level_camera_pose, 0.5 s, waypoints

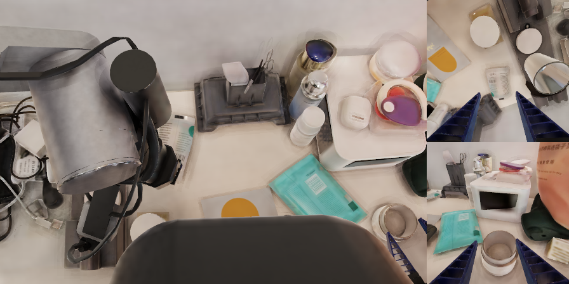R 325 683 40, -37 22 90, 93 1 37, 61. L -102 579 125, 0 100 0, -94 0 34, 57. Camera 741, 0 96 27, 100 0 0
R581671260463522590593501537061 L474645281500600500406500534057

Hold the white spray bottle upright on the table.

R581669258464522590593500537060 L475645281500600500406500534056
